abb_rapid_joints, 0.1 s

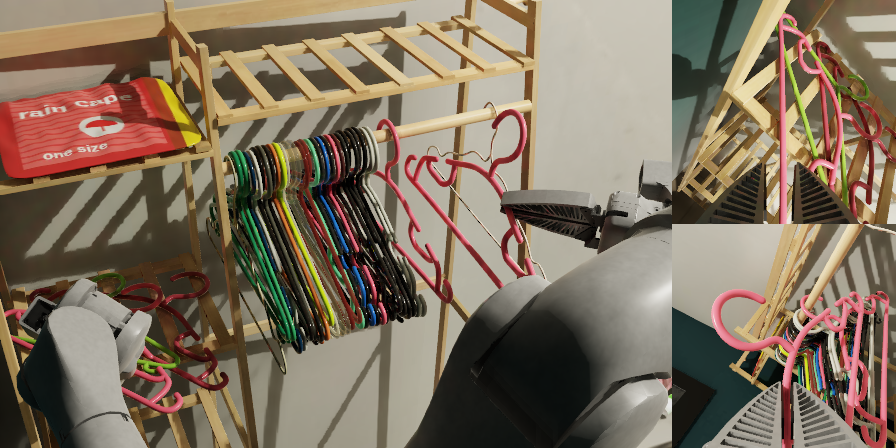R joints -122 -9 33 -146 91 -43 15, 387 -156 264, 83 56 1, 27 -38 -88, 8. L joints 57 47 4 -94 -110 47 47, 635 332 43, 62 -16 -77, 34 -83 45, 27. Camera -220 573 824, 68 -50 -54, -59 -81 0
T_ROB_R: MoveAbsJ [-121.8,-9.2,32.5,-145.9,90.9,-42.6,14.9], vmax, fine, tool0;
T_ROB_R: g_MoveTo 8.0;
T_ROB_L: MoveAbsJ [57.2,47.1,4.2,-93.5,-110.5,47.3,47.4], vmax, fine, tool0;
T_ROB_L: g_MoveTo 26.6;

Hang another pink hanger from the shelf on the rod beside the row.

T_ROB_R: MoveAbsJ [-120.7,-9.7,32.0,-145.1,90.6,-42.4,14.6], vmax, fine, tool0;
T_ROB_R: g_MoveTo 0.0;
T_ROB_L: g_MoveTo 28.4;
